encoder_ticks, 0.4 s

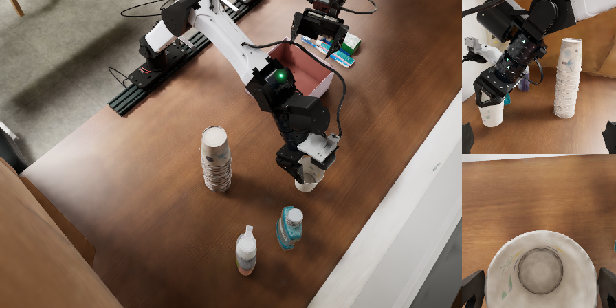R joints -2 130 108 -32 0 0, 583 -275 122, 57 -2 -82, -4 -100 0, 75. L joints -23 111 62 46 53 1, 408 -68 250, 25 -97 -2, -97 -25 2, 91. Camera 665 -661 871, -30 35 -89, 76 65 0
2020,3525,3277,1687,2048,2051,75,1788,3310,2758,2574,2649,2062,91

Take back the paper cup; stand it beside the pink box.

2015,3551,3247,1712,2068,2039,69,1788,3310,2758,2574,2649,2062,92
